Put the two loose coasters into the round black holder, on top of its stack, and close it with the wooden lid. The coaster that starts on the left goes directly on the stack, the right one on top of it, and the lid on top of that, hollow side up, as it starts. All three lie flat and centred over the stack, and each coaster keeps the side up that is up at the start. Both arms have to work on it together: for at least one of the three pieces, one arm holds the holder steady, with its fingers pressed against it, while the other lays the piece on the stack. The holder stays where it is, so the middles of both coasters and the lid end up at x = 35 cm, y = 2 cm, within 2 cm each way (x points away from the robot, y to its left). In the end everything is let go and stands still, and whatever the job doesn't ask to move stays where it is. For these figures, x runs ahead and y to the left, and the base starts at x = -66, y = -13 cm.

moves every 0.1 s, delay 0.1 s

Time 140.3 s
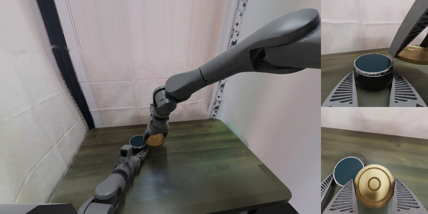C528 R483624395487590541595500531108e567512330 L465640393513531594599499486103e434598230 E500527

R443505508499496500490e453530502
R456510504499497500490e463531499
R473517501
R486512499
R493505497
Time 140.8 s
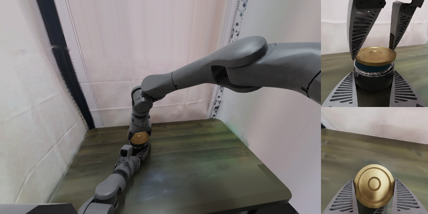C528 R465627399485590540594500534108e550521331 L465640393513531594599499486103e434598230 E500527

R497502497
R498501498
R498501498
R498502498
R498502498
R499501498
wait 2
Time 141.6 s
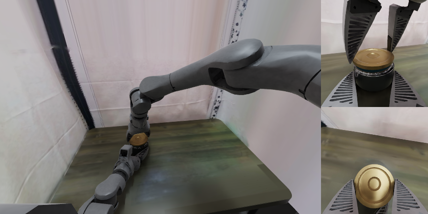C528 R465628398485590540594500535108e549522330 L465640393513531594599499486103e434598230 E500527

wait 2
R501501501
R501504500
R501504500
R502504500
R502503501500500500514
R502502501500500500513
